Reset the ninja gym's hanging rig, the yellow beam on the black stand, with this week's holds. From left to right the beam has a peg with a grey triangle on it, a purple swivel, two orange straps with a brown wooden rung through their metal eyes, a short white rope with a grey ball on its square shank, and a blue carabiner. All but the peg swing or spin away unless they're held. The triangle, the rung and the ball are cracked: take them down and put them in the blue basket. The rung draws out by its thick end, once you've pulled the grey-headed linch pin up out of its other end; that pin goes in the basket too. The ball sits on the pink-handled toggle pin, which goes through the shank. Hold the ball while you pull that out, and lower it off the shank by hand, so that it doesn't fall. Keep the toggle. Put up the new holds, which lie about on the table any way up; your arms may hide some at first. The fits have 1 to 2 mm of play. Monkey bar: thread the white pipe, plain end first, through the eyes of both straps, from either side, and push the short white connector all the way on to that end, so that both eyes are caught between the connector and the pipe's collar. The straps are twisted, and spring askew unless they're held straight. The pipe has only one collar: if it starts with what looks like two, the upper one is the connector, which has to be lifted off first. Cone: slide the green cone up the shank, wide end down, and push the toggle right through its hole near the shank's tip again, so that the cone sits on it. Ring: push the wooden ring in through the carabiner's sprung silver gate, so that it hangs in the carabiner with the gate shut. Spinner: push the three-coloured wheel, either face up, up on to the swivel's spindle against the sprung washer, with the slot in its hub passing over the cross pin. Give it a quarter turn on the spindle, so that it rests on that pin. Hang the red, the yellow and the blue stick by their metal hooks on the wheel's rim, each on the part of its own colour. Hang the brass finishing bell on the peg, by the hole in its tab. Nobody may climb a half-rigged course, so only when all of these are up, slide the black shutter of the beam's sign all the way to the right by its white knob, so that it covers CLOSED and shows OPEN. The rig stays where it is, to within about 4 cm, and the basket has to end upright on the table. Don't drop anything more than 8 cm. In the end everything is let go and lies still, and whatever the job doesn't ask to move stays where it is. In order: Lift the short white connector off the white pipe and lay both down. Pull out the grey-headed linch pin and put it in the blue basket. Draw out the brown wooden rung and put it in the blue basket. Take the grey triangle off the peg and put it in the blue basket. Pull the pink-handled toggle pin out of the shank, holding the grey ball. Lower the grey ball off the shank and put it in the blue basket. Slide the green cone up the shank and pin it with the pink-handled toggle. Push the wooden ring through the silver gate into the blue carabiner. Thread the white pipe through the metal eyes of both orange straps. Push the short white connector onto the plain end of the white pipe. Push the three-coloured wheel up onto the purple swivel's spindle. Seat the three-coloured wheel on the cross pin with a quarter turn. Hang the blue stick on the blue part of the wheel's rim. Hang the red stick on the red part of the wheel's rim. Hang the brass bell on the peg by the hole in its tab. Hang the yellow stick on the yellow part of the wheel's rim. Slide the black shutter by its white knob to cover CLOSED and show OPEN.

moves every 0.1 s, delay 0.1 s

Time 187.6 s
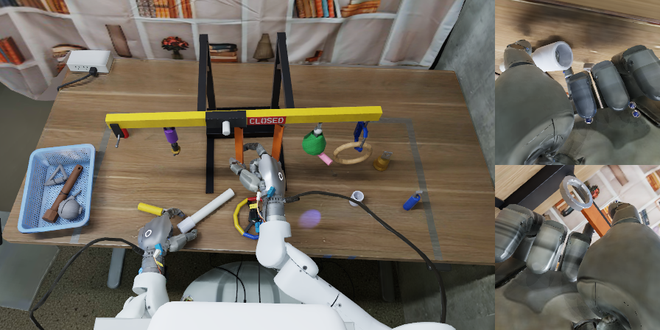C561 R495707375428539558437500422030e581700252 L458751343544581538434500575053e405683219

hold
R500500500500499500476 L501499501500500500460
R500500500500499500476 L501499500500500500460
R500499500500500500493 L500500500500500500484
R500499500500500500505 L500500500500500500484
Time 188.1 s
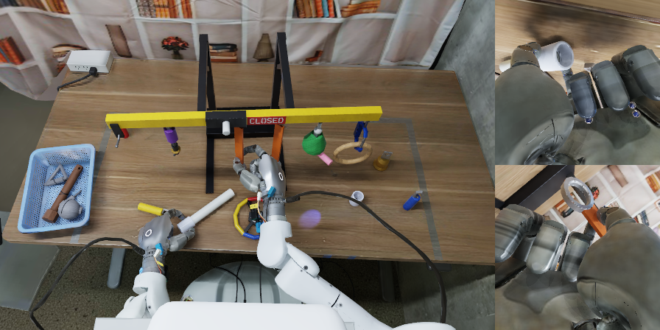C561 R495708375428539557438499422004e581700252 L458751343544581538434500575031e405683219

L500500500500500500484
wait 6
L500483500
L500467500
L495460500506499503490
L490464498511499506490
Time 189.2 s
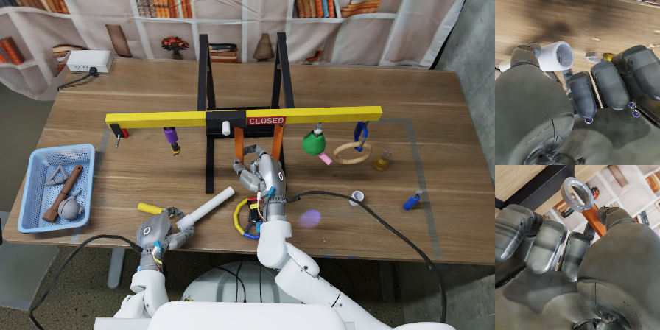C561 R495708375428539557438499422004e581700252 L457742343543581541434497575031e404682217

L494470495513499509490
L499469497514499510490
L509466497514500510490
L513465497514500512490
L518468502514501512490
